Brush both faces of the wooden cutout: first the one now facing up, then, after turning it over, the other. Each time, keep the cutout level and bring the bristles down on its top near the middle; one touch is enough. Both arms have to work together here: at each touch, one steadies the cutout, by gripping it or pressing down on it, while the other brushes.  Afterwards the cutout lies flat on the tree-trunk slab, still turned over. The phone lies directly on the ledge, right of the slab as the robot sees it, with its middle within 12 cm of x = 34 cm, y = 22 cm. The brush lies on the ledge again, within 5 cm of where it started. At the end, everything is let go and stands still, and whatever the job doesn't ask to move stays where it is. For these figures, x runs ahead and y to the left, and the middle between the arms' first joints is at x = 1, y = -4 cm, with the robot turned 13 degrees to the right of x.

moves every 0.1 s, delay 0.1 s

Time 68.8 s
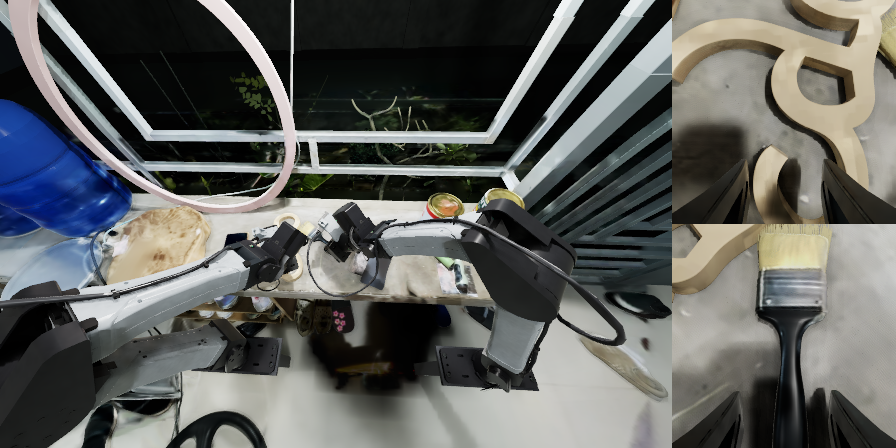C555 R495650335448576538557499582052 L458644318482585549593499536045

R501501499
R501504499
R501507498
R501509498
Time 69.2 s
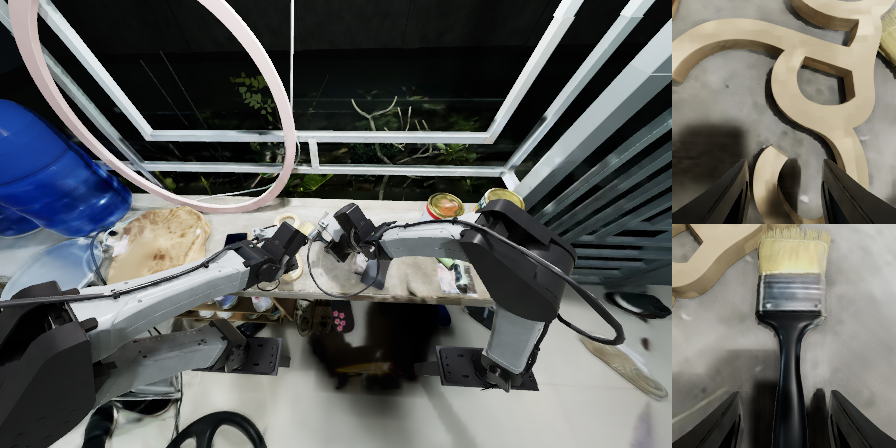C555 R495650335446575539557499582052 L458644318482585549593499536045

R502510498
R502507498
R501504498
R501502498
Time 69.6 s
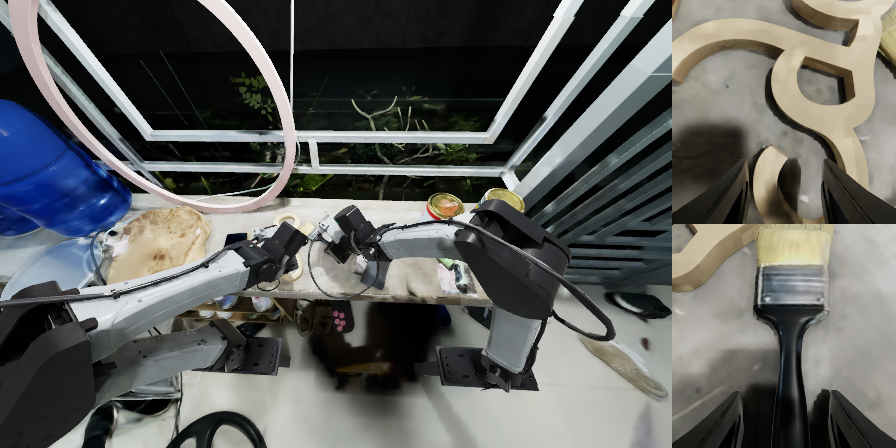C555 R495652335446575539557499582052 L458644318482585549593499536045

R501502498
R501502499
hold
hold
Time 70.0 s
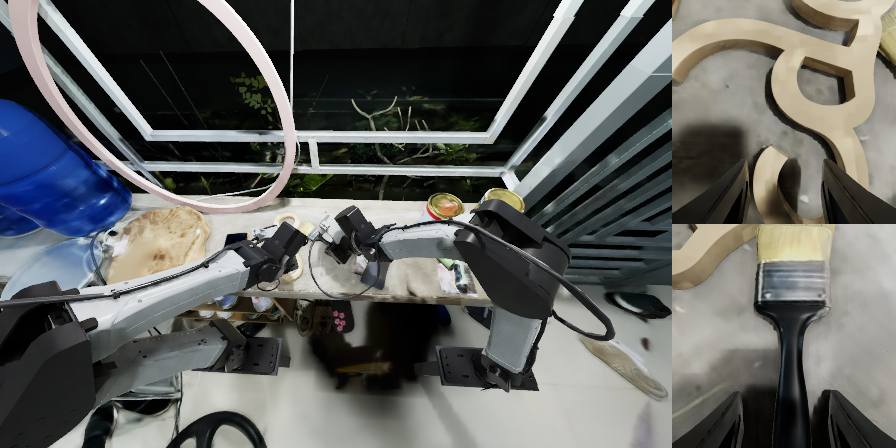C555 R495652334446575538557500582052 L458644318482585549593499536045

hold
hold
R500500500500500499460
R500500500500500499460
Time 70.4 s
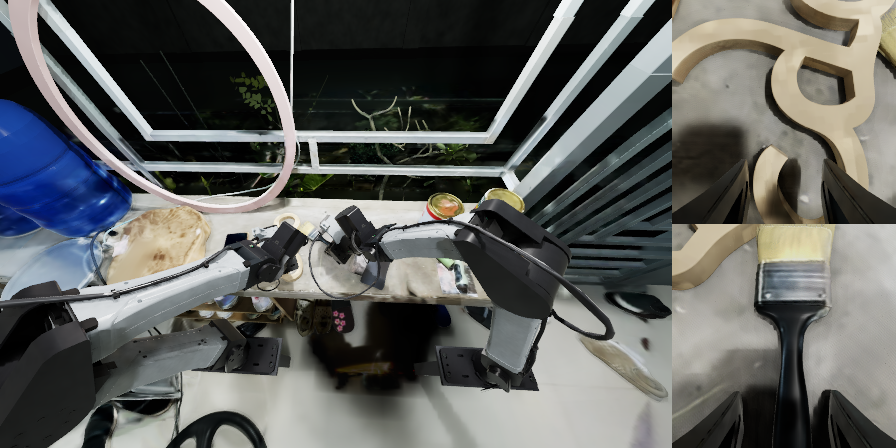C555 R495652334445575538557501582041 L458644318482585549593499536045

R500500500500500500470
R500500500500500500481
R500500500500500500481
R500500500500500499481
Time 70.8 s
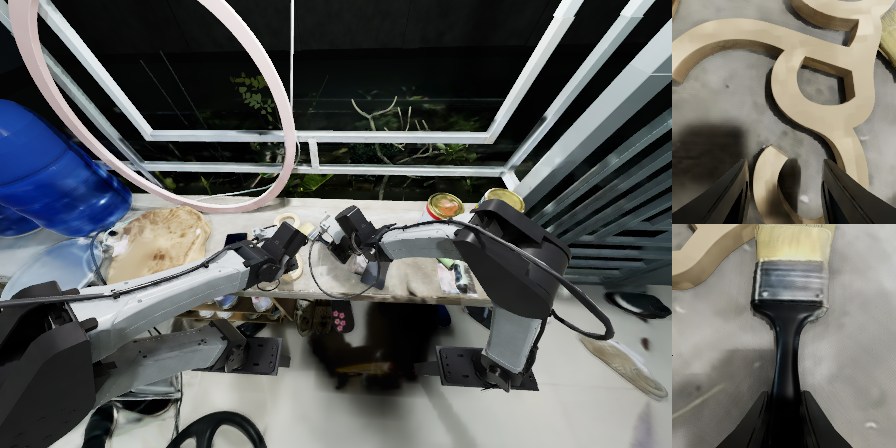C555 R495652334446575538557501582020 L458644318482585549593499536045

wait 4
R501484499
R502470499500499499490
R502458500501499500490
R495447502502494499490
R488440507502490497490
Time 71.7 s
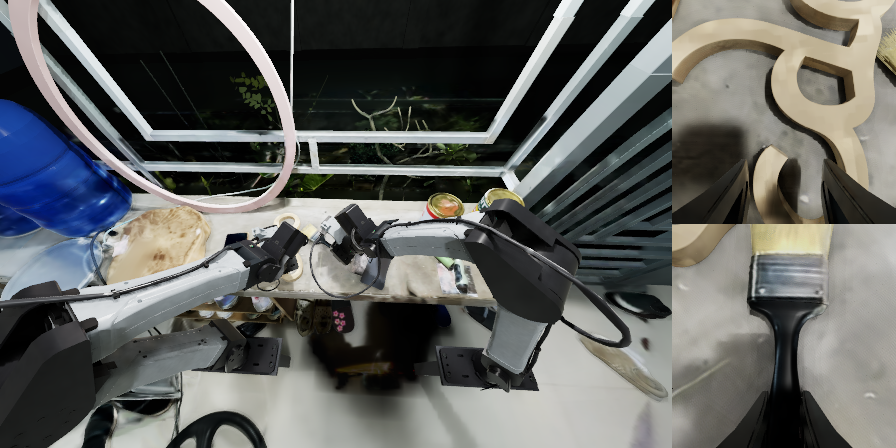C555 R499651331452582532557502582019 L458644318482585549593499536045

R482436510503486497490
R478438511504483497490
R480450509503482496490 L496505493499498500500
R482465507502483495490 L494509488498496501500
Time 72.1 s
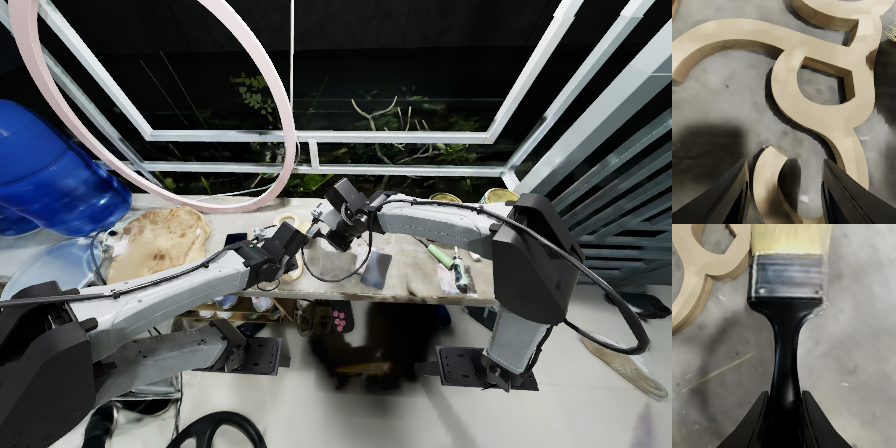C555 R496636332458588522549501587019 L458644318481585549593499536045

R485478504501485495490 L492512484497495501500
R487484504502489499490 L493509488498496501500
R488483504501488498490 L495510492
R490482502499487496490 L497510495
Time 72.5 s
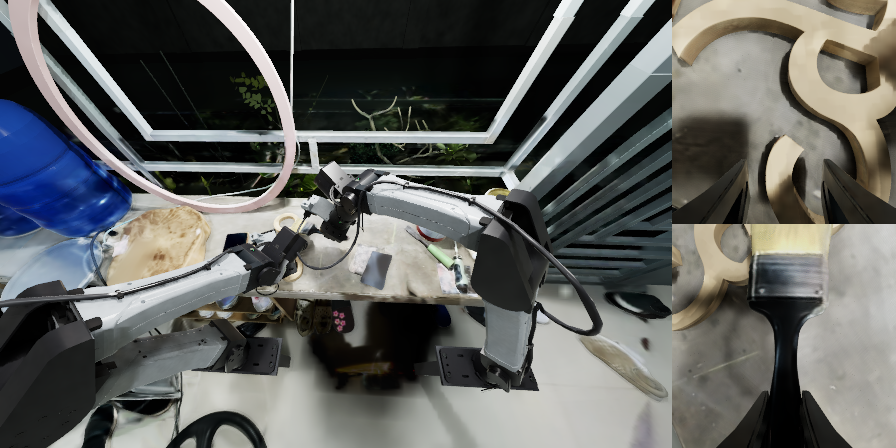C555 R495631333465592514538500593019 L456647315479586546591500541045

R488482504500487497490 L498511496
R488485504502489500490 L498508496
R489486503502490500490 L498508496
R490486501500489498490 L499509497
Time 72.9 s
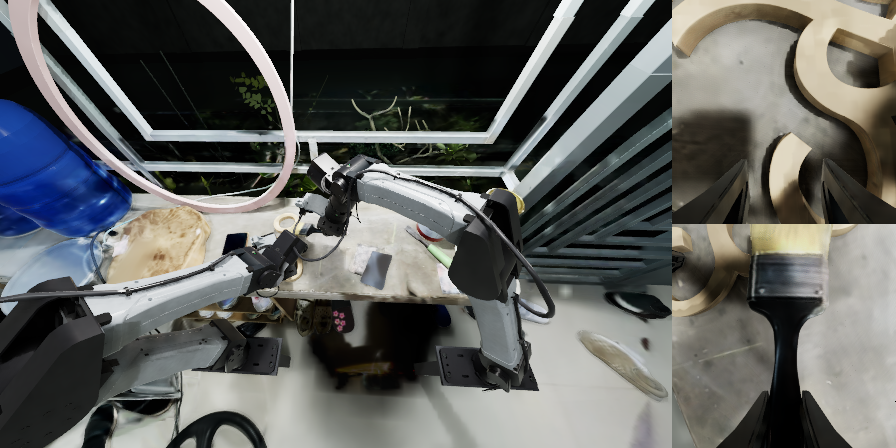C555 R494629333470595509530501595019 L456650315479586546591500541045

R489486501500488497490 L499511497
R488487501501488498490 L498510496
R489490501502491501490 L498507496
R489491500503493503490 L498504497
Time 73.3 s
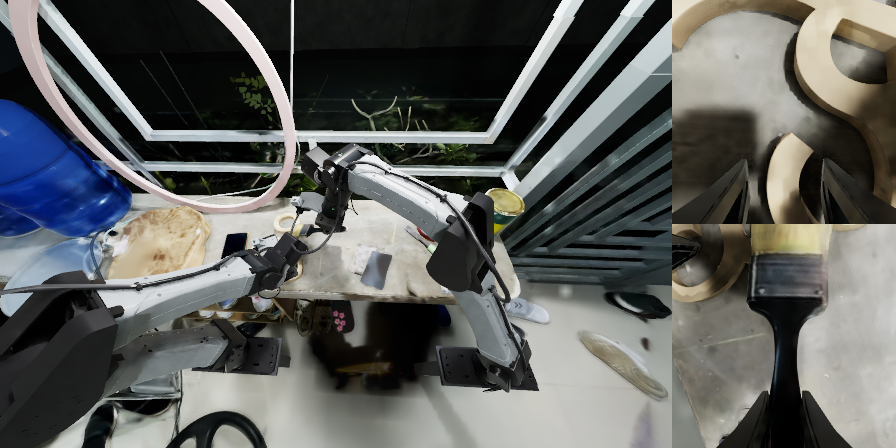C555 R494627334475597503523503597019 L456652315479586546591500541045

R491492498502495503490 L499503498
R491492498502496503490 L498503497
R492492498502496503490 L498502497
R493494498501497502490 L498502497
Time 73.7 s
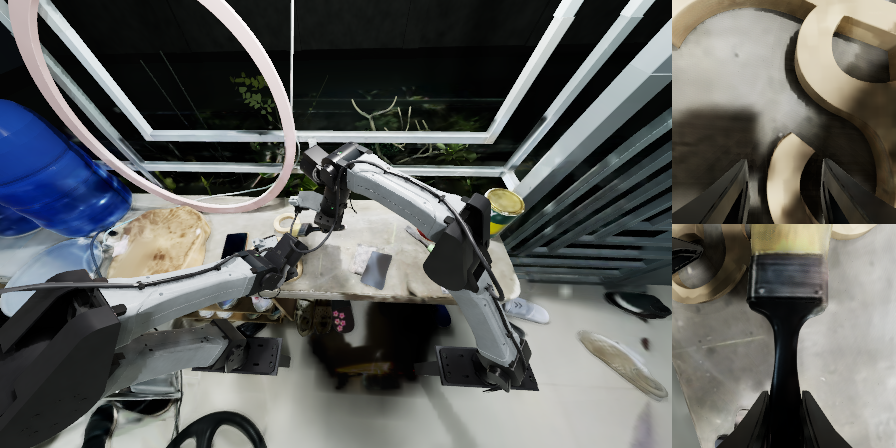C555 R493626334475597503521502598019 L456653315479586546591500541045

R495496498 L499501498
R497497499
hold
hold
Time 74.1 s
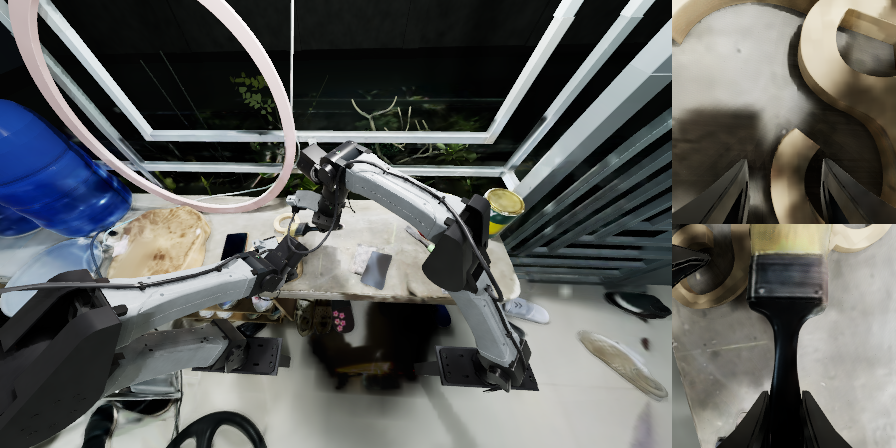C555 R491625333473596504518501598019 L456653314479586546591501541045

hold
L500500500500500500460
L500500500500500500460
L499501499499500501476
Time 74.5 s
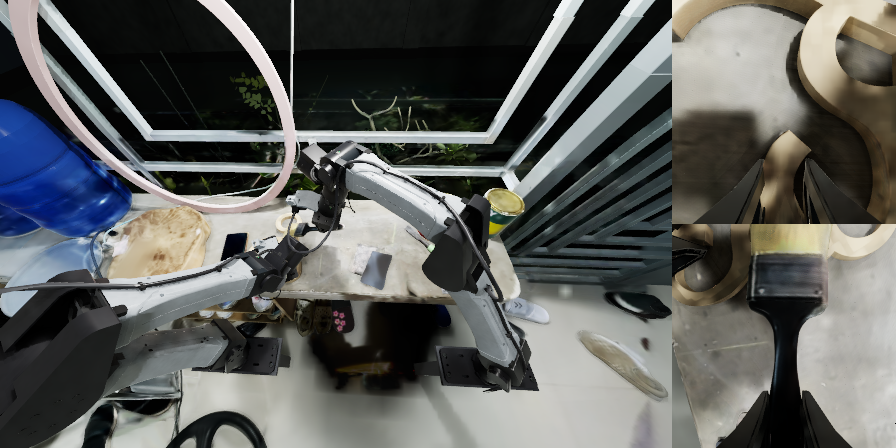C555 R491624333473596503518502598019 L456653314479586547591500541024

L498501499498501501477
L498501499499500501477
L499501499499501501477
R499506500
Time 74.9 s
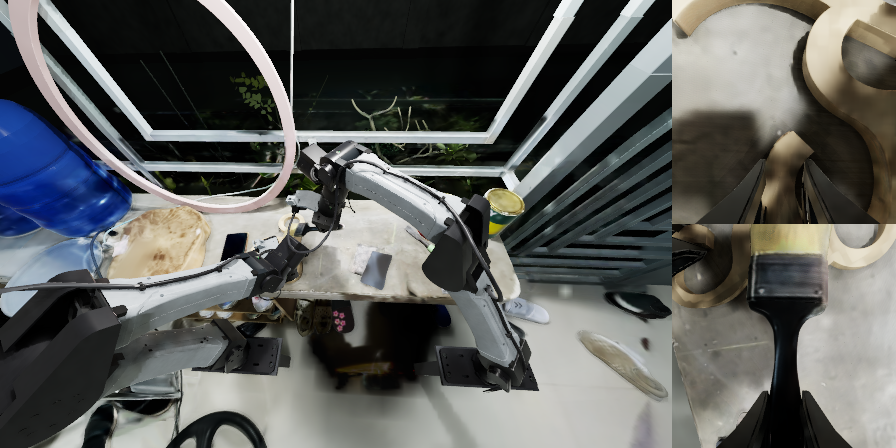C555 R491624333473596503518502598019 L456653314479586547591500541023

R497511500
R496517500
R497522498
R498524497
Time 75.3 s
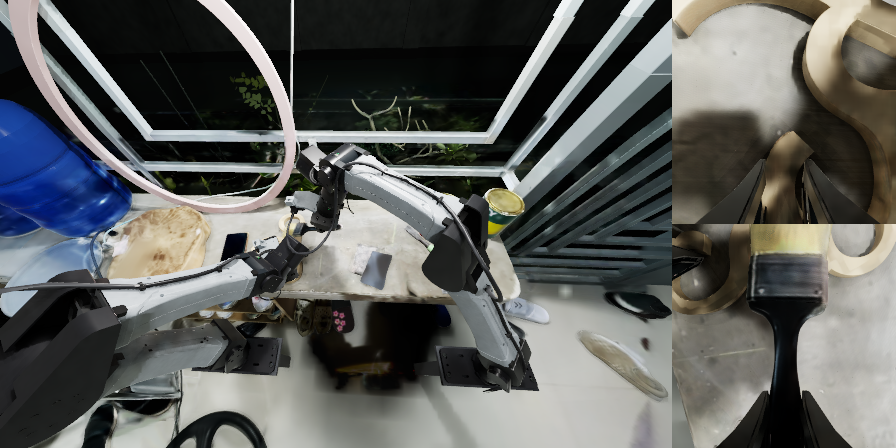C555 R490626334472596504518501598019 L456653314479586547592500540023

R498525497
R500520497
R500519497
R500518498
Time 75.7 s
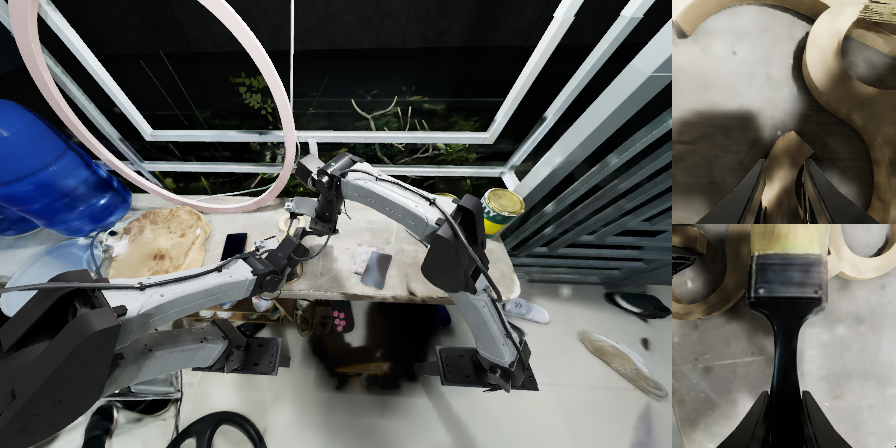C555 R488631334472596504517501599019 L456653314479586547592500540023

R500518498
R501517497
R501516498
R501516498
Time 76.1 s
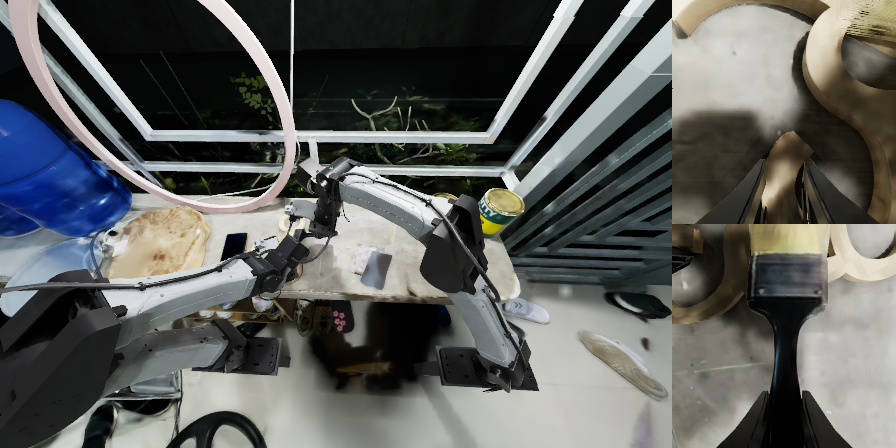C555 R487633334472596504516501599019 L456653314479586547592500540023

R501518498
R501518497
R502515497
R502512498
